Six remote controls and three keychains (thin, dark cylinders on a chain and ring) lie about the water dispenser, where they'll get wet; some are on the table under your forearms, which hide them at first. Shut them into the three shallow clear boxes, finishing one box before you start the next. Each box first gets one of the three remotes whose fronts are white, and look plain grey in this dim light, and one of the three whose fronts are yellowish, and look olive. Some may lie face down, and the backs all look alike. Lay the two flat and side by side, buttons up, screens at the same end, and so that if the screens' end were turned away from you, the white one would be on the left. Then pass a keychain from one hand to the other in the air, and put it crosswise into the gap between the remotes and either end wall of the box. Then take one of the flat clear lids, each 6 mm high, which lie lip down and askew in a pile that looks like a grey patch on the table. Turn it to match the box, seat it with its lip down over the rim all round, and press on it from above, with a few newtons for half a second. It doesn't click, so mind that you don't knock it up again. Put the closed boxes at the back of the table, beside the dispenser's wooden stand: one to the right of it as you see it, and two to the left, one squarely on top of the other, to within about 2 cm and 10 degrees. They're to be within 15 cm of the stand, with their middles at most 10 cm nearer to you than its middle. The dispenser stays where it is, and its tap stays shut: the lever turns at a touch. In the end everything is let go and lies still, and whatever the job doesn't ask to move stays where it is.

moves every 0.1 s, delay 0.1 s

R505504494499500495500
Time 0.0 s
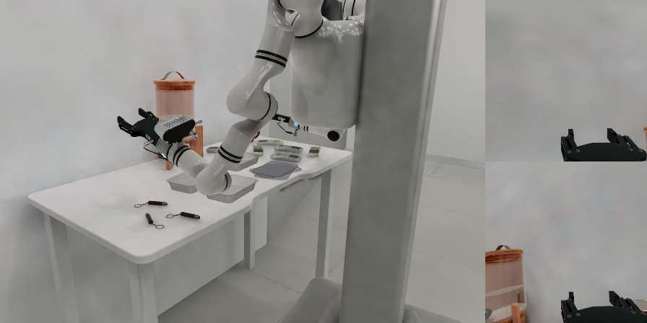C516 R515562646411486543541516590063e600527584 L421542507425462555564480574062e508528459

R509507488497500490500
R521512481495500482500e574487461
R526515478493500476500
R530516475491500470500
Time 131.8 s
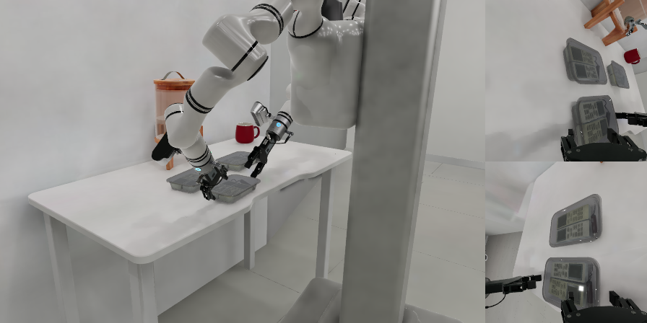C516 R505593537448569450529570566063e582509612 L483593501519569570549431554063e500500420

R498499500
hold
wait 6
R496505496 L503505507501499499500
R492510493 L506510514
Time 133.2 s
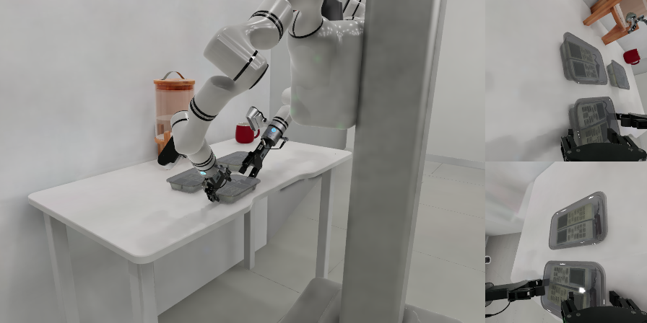C516 R501597534447569450528570566063e578512608 L485597507519568571547430554063e500504423

R499500494 L503501504
R498500495 L504500504
R498493496 L503493503
R499485496 L503486502
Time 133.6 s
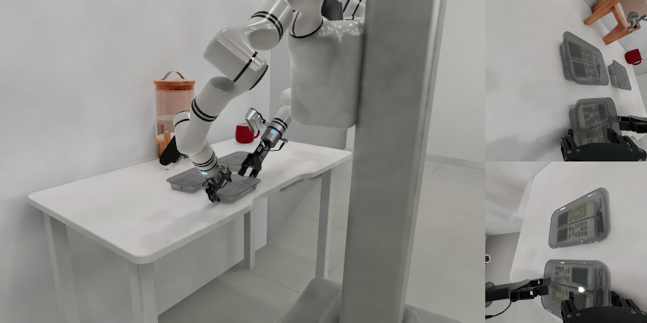C516 R501598533448570451529569567063e577513607 L485597509518568571547431554063e499503423

R498473496 L503476501
R499466497 L503470501
R487470504499498501500e492485511 L492475508
R477478512e478477512 L481482516500500500500
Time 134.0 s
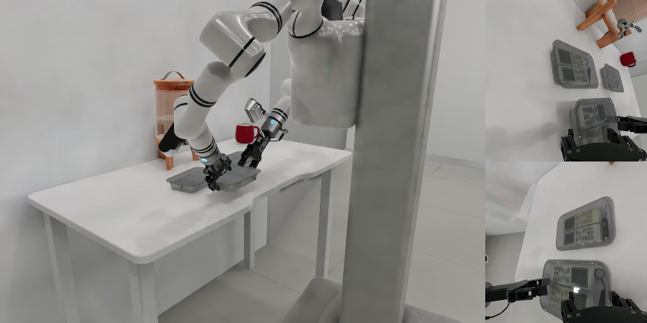C516 R499588534449570450528568567063e574507610 L484587509518569570547431555063e496498421

R466488522 L471489526
R461495525499499501500 L466496529
R457497529 L464499532501499500500
R453494530503501505500 L464499533e479513533
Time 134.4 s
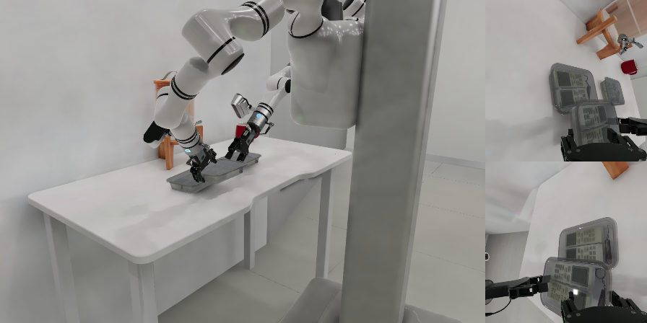C516 R486587543449570449530569566063e560495613 L470585519517569571546431556063e488498428

R470494517501497502500 L480499520
R482499510498495499500 L487499516
R479501512499493499500 L484501517
R486503510501493499500e489501491 L489497516
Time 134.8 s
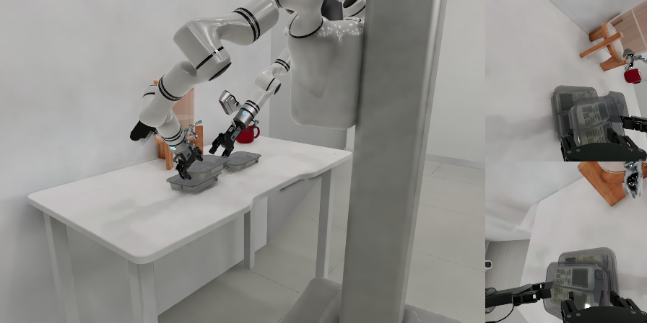C516 R474585551446568450529571565063e552489610 L460586526516569570547432557063e483501436

R496504504502494499500 L500496510
R501500496 L504499503
R501499495 L503499502
R502499495 L503498502
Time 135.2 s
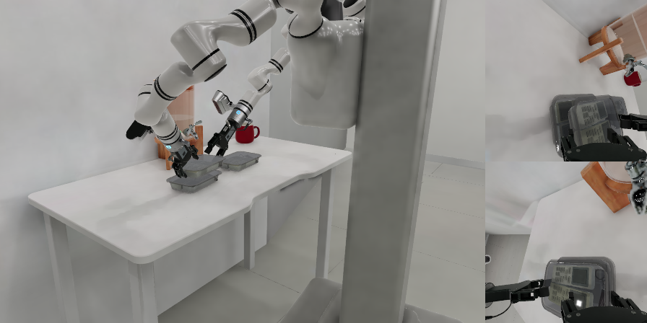C516 R472586553449569449526569568063e549489608 L459586528516569571547432556063e481501440

R502499495 L503498502
R502499495 L503498502
R501499496 L502499502
R501499496 L502499502
R493500497 L494499504
R485501499 L486500506
R485503500 L486501507
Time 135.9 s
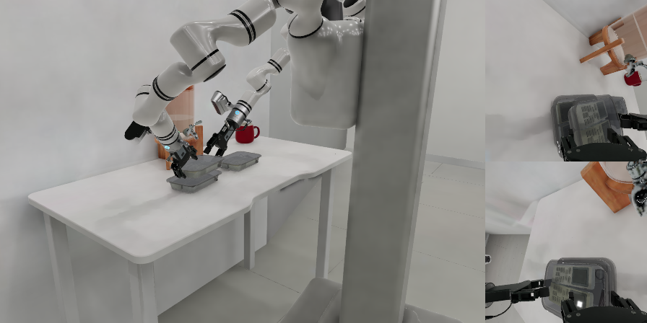C516 R469586554449569449526569567063e548490606 L456586528517569571547431556063e480502442

R489504498 L490503506
R495506497 L496505504
R499507496 L500506503
R502506498e507513500 L501504501
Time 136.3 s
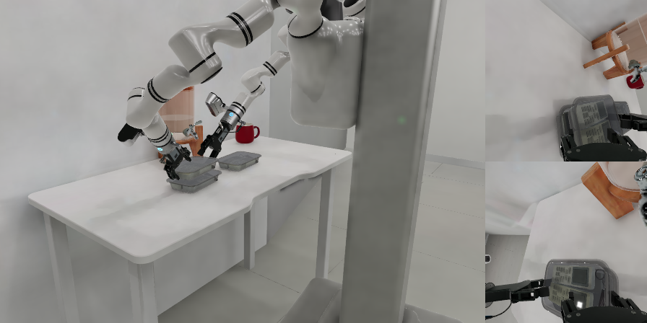C516 R466589554449569449526569568063e547493603 L453589529516569571547432556063e478503447

R503503500e510511503 L500502499
R504502503 L498500497
R505501505 L496500494
R502500505 L496501496
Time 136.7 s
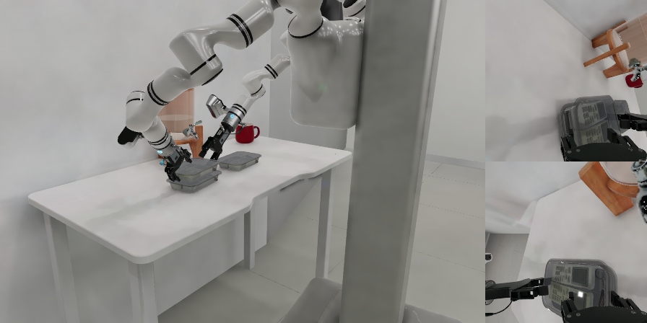C516 R468589554450569447525570567063e548496603 L453589528518568571546430554063e479504448

R501501505 L497502497
R500501503 L497502497
R500501503 L497502497
R500501503 L497501498
